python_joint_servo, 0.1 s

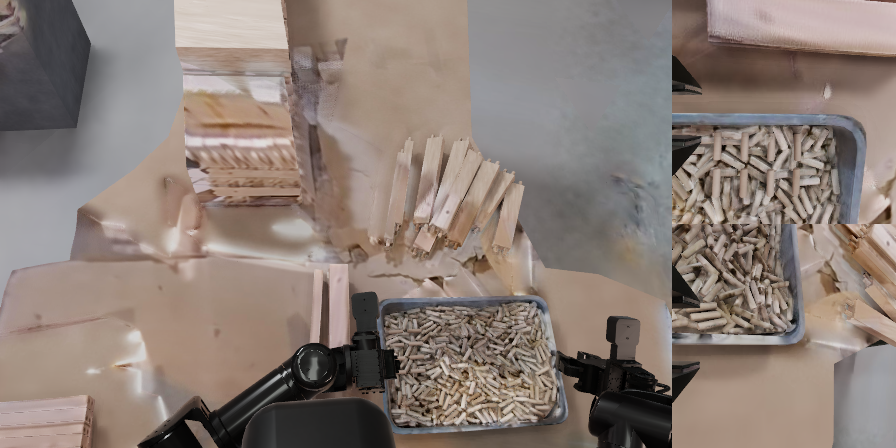R joints 16 -26 -33 -107 -4 66 45, 360 -516 101, 59 14 -80, -1 -98 -18, 40. L joints -27 4 -59 -84 106 31 79, 359 -127 86, 19 -19 -96, -1 -98 19, 31. Camera 10 -9 1320, 49 -3 -87, -5 -100 1
right.servo_j([0.281, -0.450, -0.573, -1.861, -0.076, 1.148, 0.791])
right.gripper.move(0.040)
left.servo_j([-0.472, 0.064, -1.023, -1.469, 1.852, 0.537, 1.387])
left.gripper.move(0.031)

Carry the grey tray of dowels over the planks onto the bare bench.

right.servo_j([0.205, -0.469, -0.542, -1.759, -0.087, 1.120, 0.796])
right.gripper.move(0.020)
left.servo_j([-0.462, 0.059, -1.029, -1.465, 1.872, 0.542, 1.404])
left.gripper.move(0.024)
